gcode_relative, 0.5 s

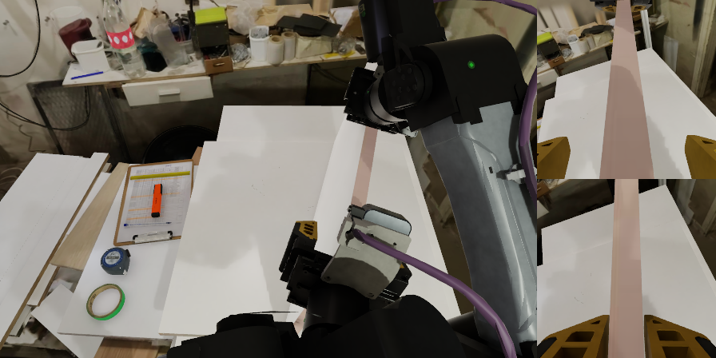R 428 -156 391, 74 -12 -67, -28 -95 -15, 18. L 209 -87 364, 93 -25 -28, -30 -94 -15, 70. Camera 6 -2 712, 65 1 -76, 1 -100 -1

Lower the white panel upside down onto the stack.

T1 G91 G1 X-0.4 Y-0.6 Z0.7 A-0.4 B0.0 C0.3 S0.0
T2 G91 G1 X-0.5 Y0.0 Z0.1 A0.3 B0.2 C0.2 S9.2
